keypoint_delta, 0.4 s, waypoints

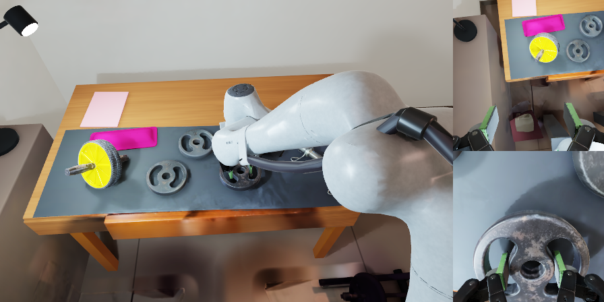R 39 825 573, 2 100 -3, 97 -1 26, 60. L -513 342 350, 3 89 46, 100 -2 -2, 88. Camera 859, -1 78 63, 100 1 0

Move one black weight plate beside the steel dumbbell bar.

R499458502535499515457501494
